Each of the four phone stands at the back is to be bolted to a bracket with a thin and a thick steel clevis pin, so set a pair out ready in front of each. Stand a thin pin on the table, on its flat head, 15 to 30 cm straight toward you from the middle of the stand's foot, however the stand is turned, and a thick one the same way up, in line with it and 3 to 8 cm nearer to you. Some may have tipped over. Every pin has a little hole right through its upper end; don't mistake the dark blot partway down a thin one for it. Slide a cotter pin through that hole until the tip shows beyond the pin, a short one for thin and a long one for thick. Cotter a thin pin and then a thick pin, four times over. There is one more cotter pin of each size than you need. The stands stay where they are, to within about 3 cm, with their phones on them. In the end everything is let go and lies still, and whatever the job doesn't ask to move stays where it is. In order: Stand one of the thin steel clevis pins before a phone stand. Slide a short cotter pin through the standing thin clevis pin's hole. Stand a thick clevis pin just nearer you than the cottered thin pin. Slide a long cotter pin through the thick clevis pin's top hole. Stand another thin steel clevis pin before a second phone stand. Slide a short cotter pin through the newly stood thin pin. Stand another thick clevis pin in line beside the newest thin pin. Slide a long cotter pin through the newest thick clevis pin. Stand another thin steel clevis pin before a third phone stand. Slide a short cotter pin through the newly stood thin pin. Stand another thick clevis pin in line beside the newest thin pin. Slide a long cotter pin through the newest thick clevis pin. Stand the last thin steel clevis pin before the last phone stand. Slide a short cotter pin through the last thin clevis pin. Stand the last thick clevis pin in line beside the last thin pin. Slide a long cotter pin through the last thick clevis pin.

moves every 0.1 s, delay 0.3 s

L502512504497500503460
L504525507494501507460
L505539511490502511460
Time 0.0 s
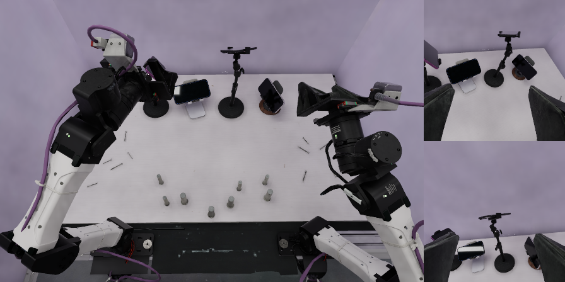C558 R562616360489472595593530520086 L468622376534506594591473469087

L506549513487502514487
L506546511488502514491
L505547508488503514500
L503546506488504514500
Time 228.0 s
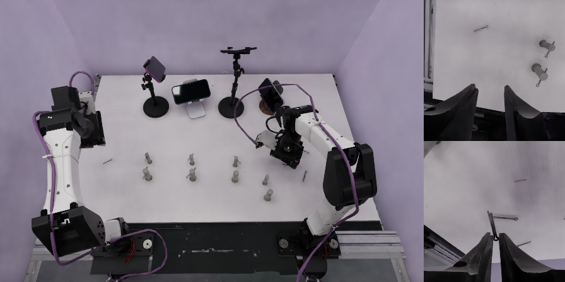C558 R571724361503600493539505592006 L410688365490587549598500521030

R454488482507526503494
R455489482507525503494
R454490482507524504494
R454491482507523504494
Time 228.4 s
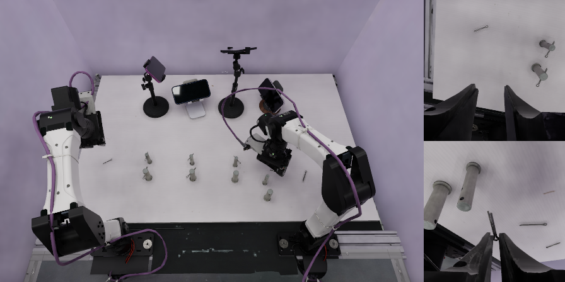C558 R559724354504600494554503584006 L410688365490587549598500521030

R457492484507522505494
R466492491507518505494
R471497497506517505494
R474502503506515505494
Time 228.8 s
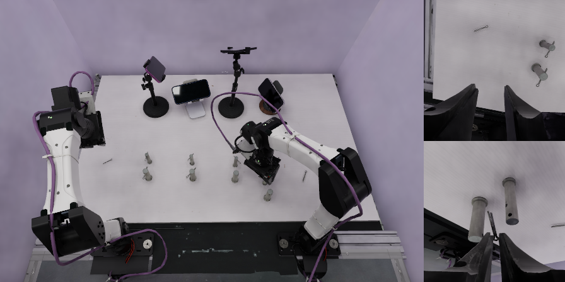C558 R548724346505600494566501575006 L410688365490587549598500521030

R474505505506513505494
R474507505506511505494
R478503506506509505494
R479498510506507506494
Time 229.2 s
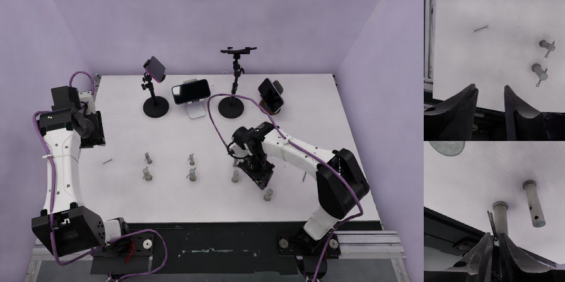C558 R543725343505600495575499567006 L410688365490587549598500521030

R479495513506506506494
R478495514506505505494
R476493516506505505494
R474491518507504506494
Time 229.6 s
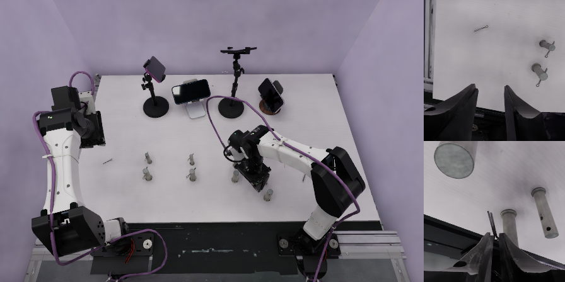C558 R541728342506600495578499563006 L410688365490587549598500521030

R474488519508504507494
R476487518508504507494
R478487516508503507494
R479487515508503507494
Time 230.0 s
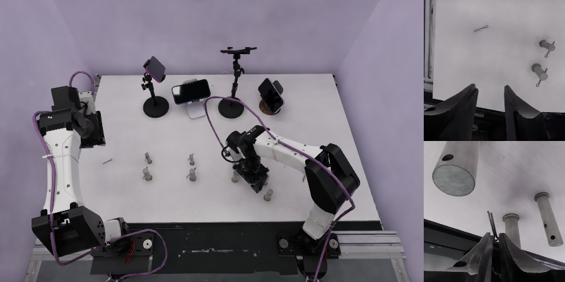C558 R539730342507600493579498561006 L410688365490587549598500521030

R480487515507503507494
R480487515507503507494
R482489513507502506494
R488493508505502504494
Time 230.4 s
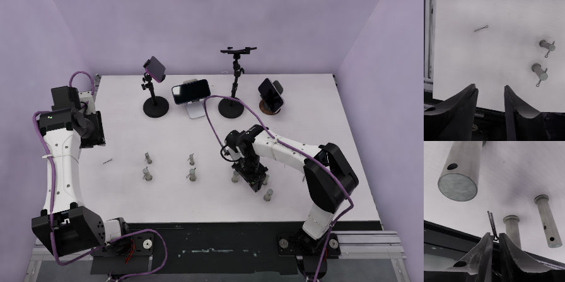C558 R538730343507600494580498561006 L410688365490587549598500521030

R495497503502501502494
R499497502
R500497502
R500498502
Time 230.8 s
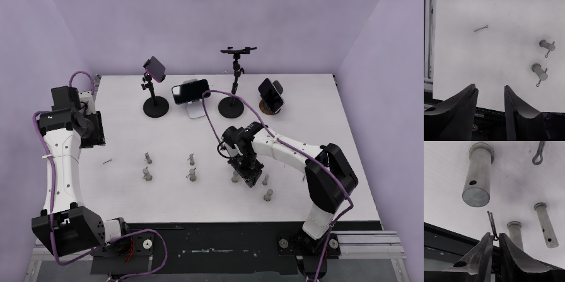C558 R534727346502600499581499559006 L410688365490587549598500521030

R501498501
hold
hold
hold
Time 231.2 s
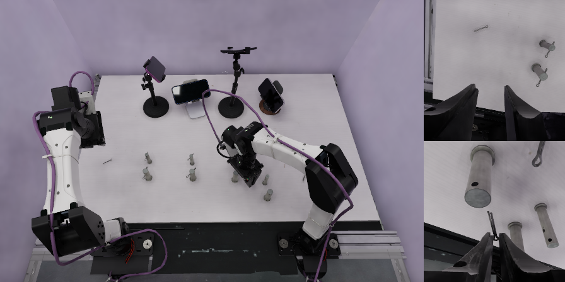C558 R533727346501600500581499559006 L410688365490587549598500521030

R499498500501497500494
R497498500501494500494
R497498500500494500494
R497498501500495500494
R498500500500495500494
R499501499499496499494
R500502498499496499494
R500502498499496499494
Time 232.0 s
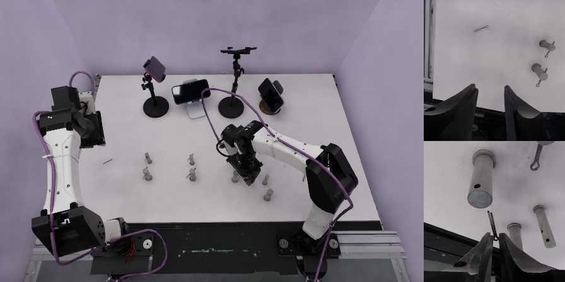C558 R532726348500600501580499560006 L410688365490587549598500521030

R500503497499496499494
R500503497499496499494
R500503497499497499494
R500502498499497499494
R501502498
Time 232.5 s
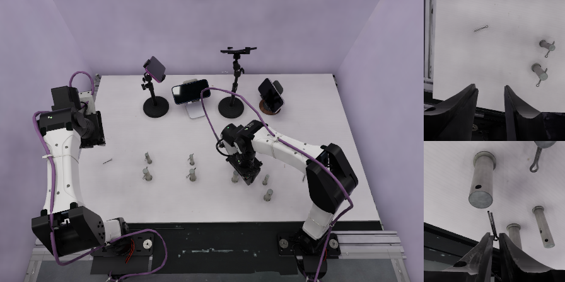C558 R532726348500600501580499561006 L410688365490587549598500521030

R501502499
R501502499
R501502499
R501502499
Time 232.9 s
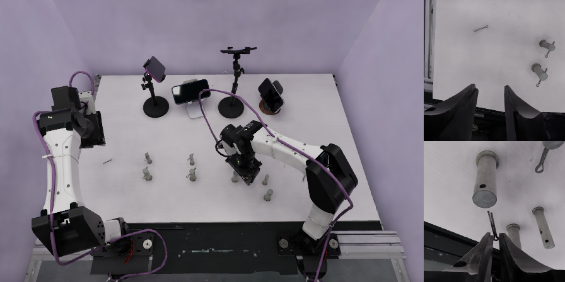C558 R532726348500600501578499563006 L410688365490587549598500521030

R501502499
hold
hold
hold
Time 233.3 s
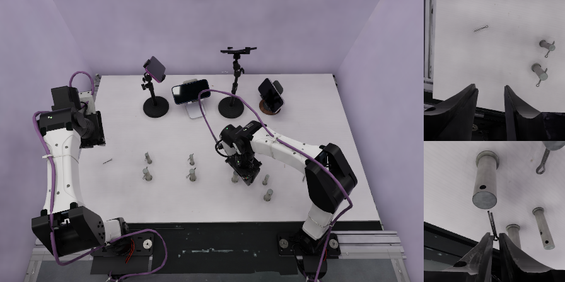C558 R532726347500600501578499563006 L410688365490587549598500521030

R500501499
R499501499
hold
R499501500
hold
R499500501
hold
R498499501
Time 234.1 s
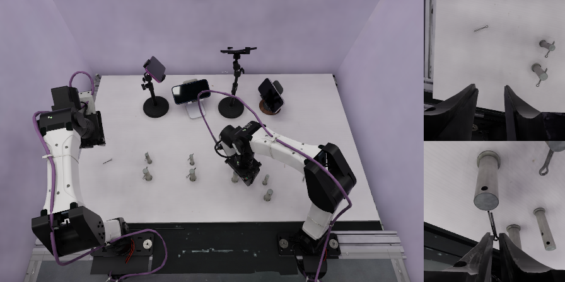C558 R532727347501600500577499563006 L410688365490587549598500521030

R498499501
R499499501
R499499501
R499498501
R498498501
R499499501
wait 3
R500500500
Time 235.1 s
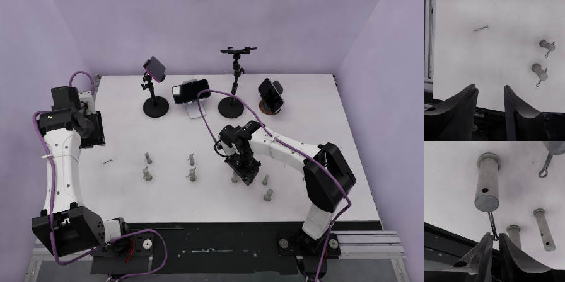C558 R531727348501600501577499563006 L410688365490587549598500521030

R499500501
hold
R498500502
R498500502
R498500502
R498500502
R498500502
R498500502
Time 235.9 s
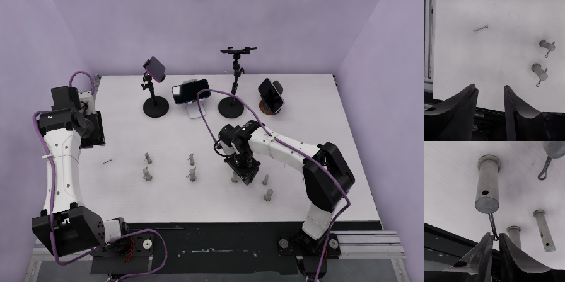C558 R531727348501600501578499563006 L410688365490587549598500521030

hold
hold
hold
hold
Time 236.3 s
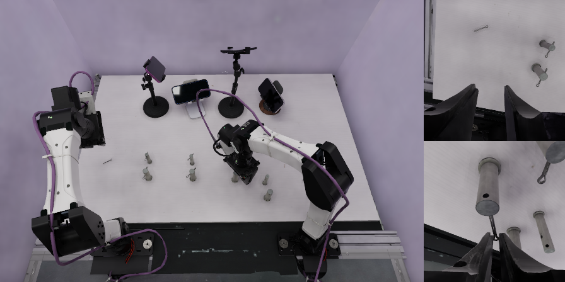C558 R531727348500600501578499563006 L410688365490587549598500521030

hold
R499500501
R498500502
R497500503
R497500503
R497500503
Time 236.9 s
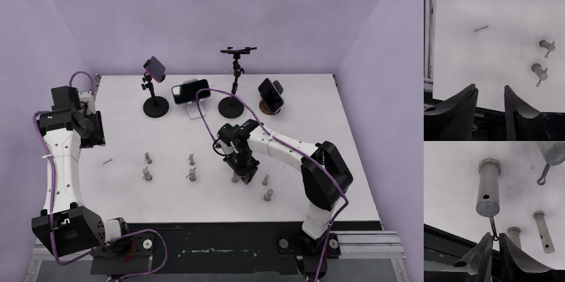C558 R530727349501600500578499563006 L410688365490587549598500521030

R498500503
R499500502
hold
hold
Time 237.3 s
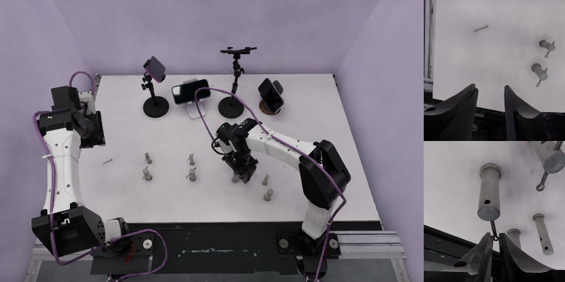C558 R529727350500600500578499563006 L410688365490587549598500521030

hold
R499500501
R498500502
R497500504
R496500504
R496500504
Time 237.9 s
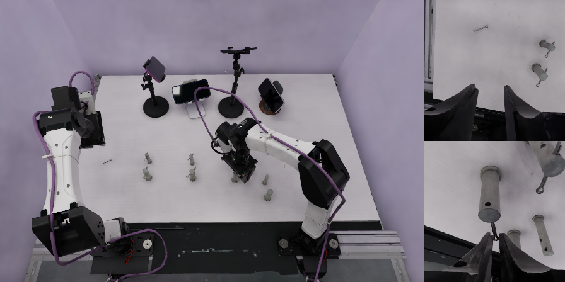C558 R529727350500600500578500563006 L410688365490587549598500521030

R496500504
R496500504
R496500504
R496500504
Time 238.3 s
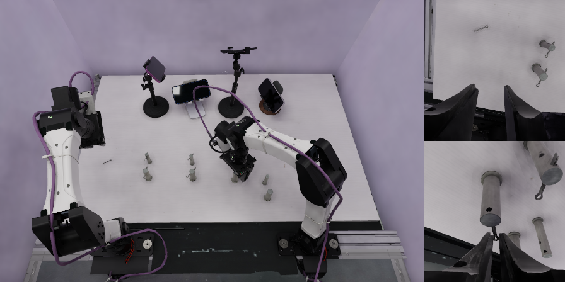C558 R528727351500600500578500563006 L410688365490587549598500521030

R497500503
R497500503
R497500503
R497500502
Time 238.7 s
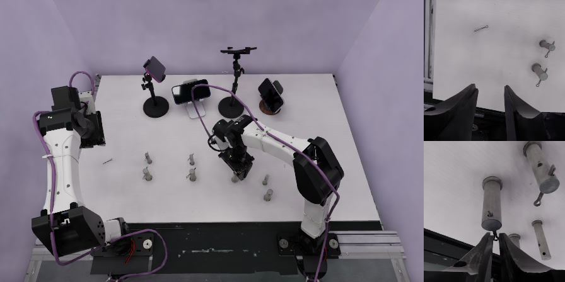C558 R526727353500600500578500563006 L410688365490587549598500521030

R498500502
hold
hold
hold
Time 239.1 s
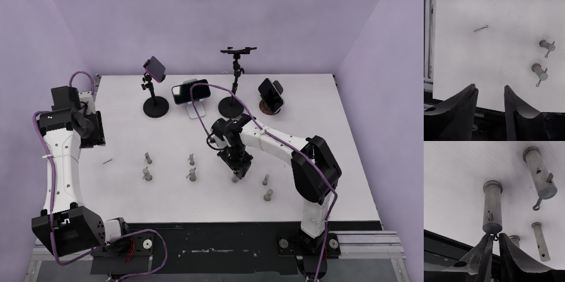C558 R525727354500600500578500563006 L410688365490587549598500521030

R501500500500500499529
R500500500500500499529
R500500500500500500526
hold
hold
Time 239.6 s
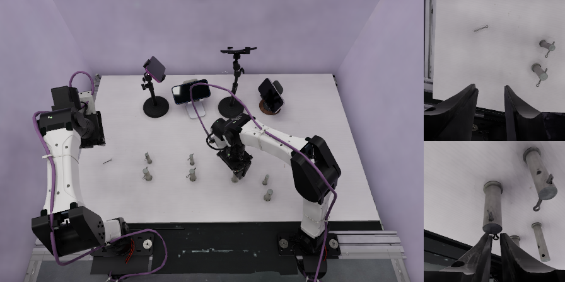C558 R525727354500600500578500563020 L410688365490587549598500521030

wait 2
R502491500
R504481500
R517475500
R529472501501499500500
R541477501
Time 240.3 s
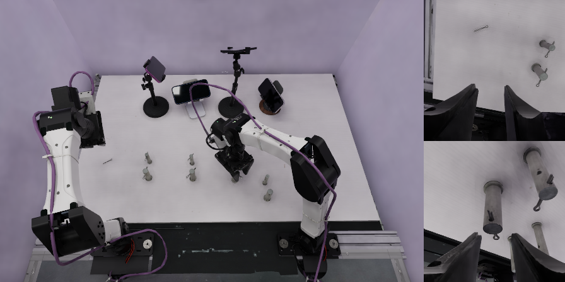C558 R525726353501600499578500563034 L410688365490587549598500521030

R546482501501497500500
R544491497500495500500
R536497495499494499500
R529500495499494499500
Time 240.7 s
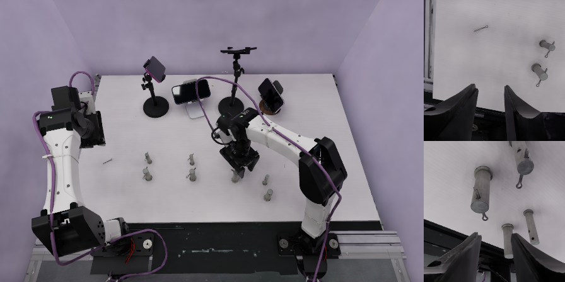C558 R531720355500600500579500562034 L410688365490587549598500521030

R524499496499494499500
R522499497500495500500
R520498497500496500500
R519498496500497500500
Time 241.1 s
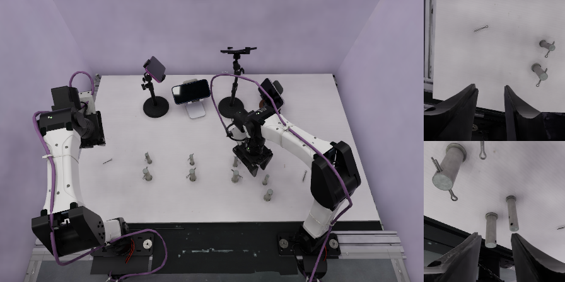C558 R540719355500600499578500562034 L410688365490587549598500521030

R517498497501497500500
R516499496500497500500
R517499496500496500500
R514499497501497500500
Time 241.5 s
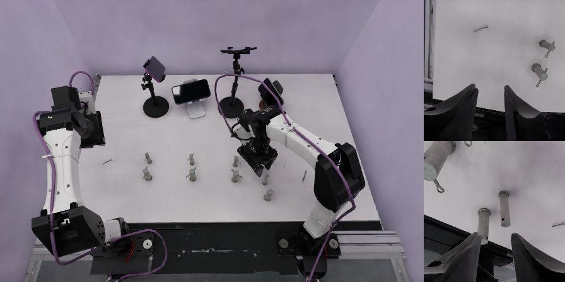C558 R544719355500600499577500563034 L410688365490587549598500521030

R511499497501497500500
R508499497
R507499497
R507499497
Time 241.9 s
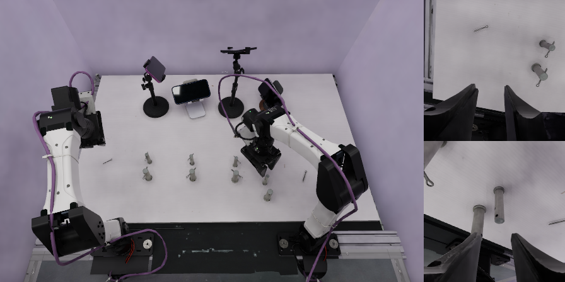C558 R547719355501600499577500564034 L410688365490587549598500521030

R507499497
R506499498
R503499500
hold
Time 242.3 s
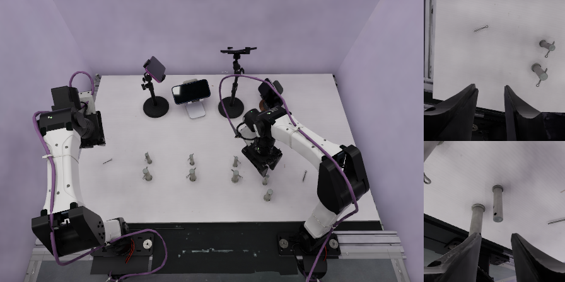C558 R548719354501600499576500564034 L410688365490587549598500521030

R501502501
R500502501
hold
hold
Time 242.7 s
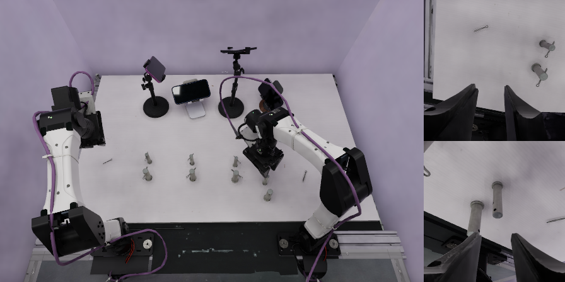C558 R548718353500600500575500566034 L410688365490587549598500521030

hold
hold
hold
hold
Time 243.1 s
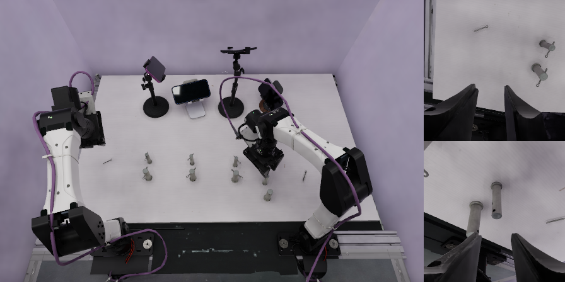C558 R548718354500600500575500566034 L410688365490587549598500521030

R500510500
R500517501
R500523501
R499522502499499500500
R498516503
R498515503
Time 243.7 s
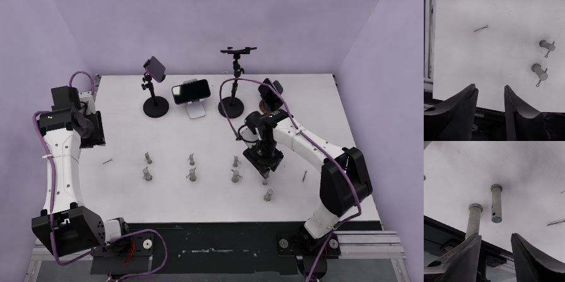C558 R549721353500600500575500566034 L410688365490587549598500521030

R498514502
R499515501
R499516500
R500516500
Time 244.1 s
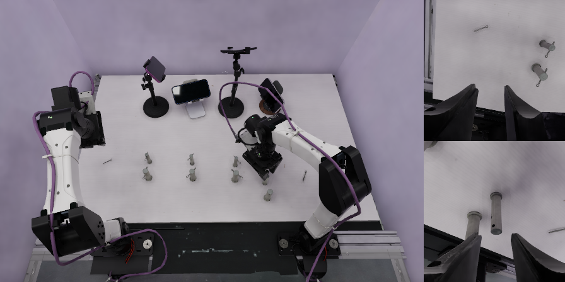C558 R548724354500600501575500566034 L410688365490587549598500521030

R500515500
R499512500
R499509501
R499507500
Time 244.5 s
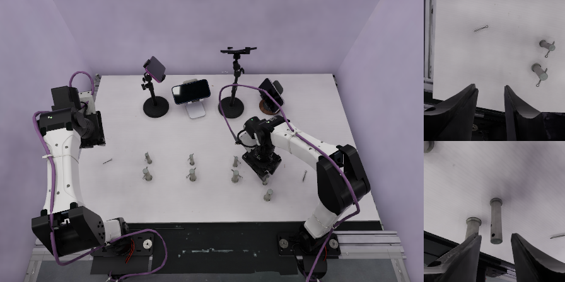C558 R548728354500600501575500566034 L410688365490587549598500521030

R500506499
R500506498
R501506498
R501505498
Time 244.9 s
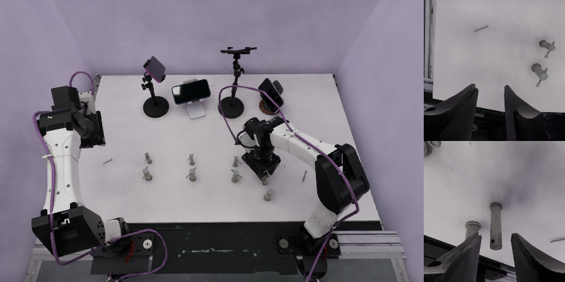C558 R548729354500600501575500566034 L410688365490587549598500521030

R501503499
R500501499
hold
hold
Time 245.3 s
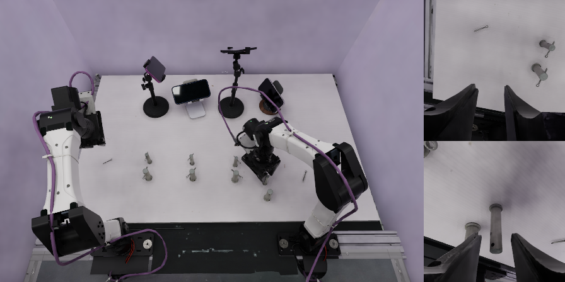C558 R548730354501600500575500567034 L410688365490587549598500521030

R499500500500500501465
R499500500500500501465
R499500500500500501477
R499500500500500500487
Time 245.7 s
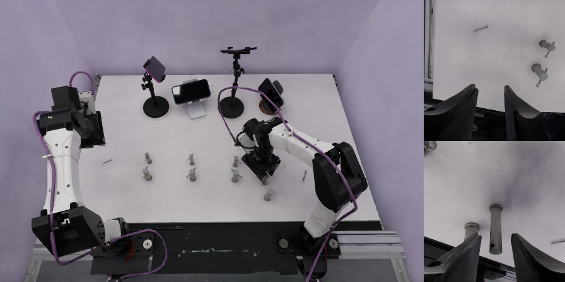C558 R549730354501600499574500567028 L410688365490587549598500521030

R500500500500500500487
R500500500500500500487
R503493504500505500490
R506486508500509500490
R510485515500517500490
R512485521501523500490
R511487524501528500490
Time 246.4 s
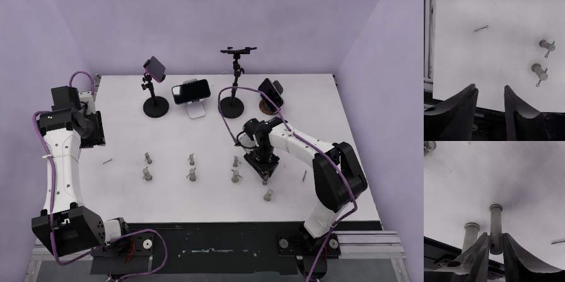C558 R549730354500600499575500566013 L410688365490587549598500521030

R511490522500529500490
R510491520500530500490
R509491520501530500490
R509490520501530500490
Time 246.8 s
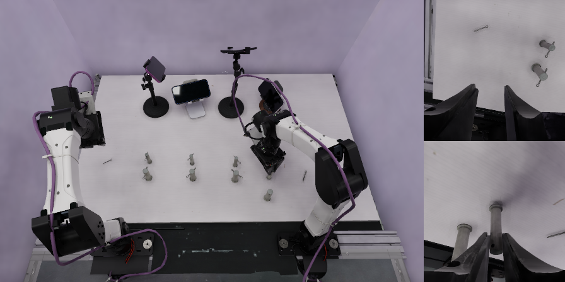C558 R554729360500600499586500550013 L410688365490587549598500521030

R509490521501531500490
R509491521501531500490
R509492521501532500490
R509492521500531500490
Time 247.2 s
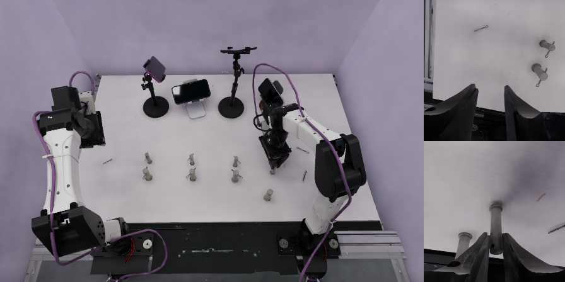C558 R558728365500600499597500526013 L410688365490587549598500521030

R510492523500531500490
R509492522501529500490
R508493520501526500490
R506493516501522500490
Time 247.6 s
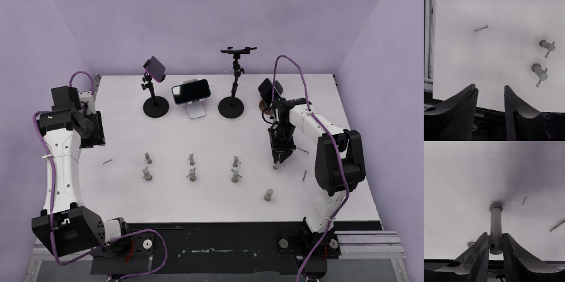C558 R562729371500600499600500498013 L410688365490587549598500521030

R504493514501517500490
R501495511501513500490
R500497509501510500490
R500499509501509500490
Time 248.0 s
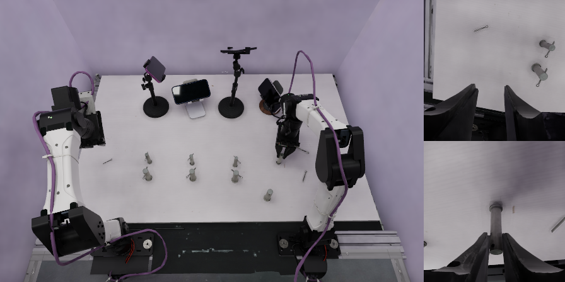C558 R566729376500600499597500475013 L410688365490587549598500521030

R500500510501508500490
R500501511502508500490
R499501511502507500490
R499501511502506500490
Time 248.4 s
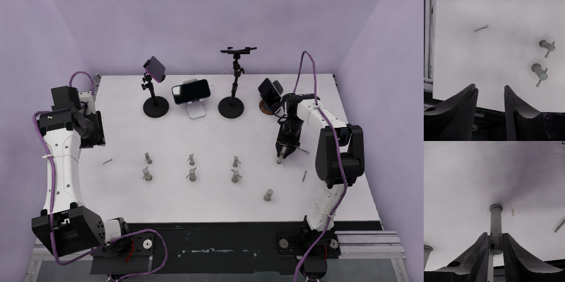C558 R567730376500600498595499468013 L410688365490587549598500521030

R498501510502504499490
R498501510502504499490
R499501510502504499490
R500501510502503499490
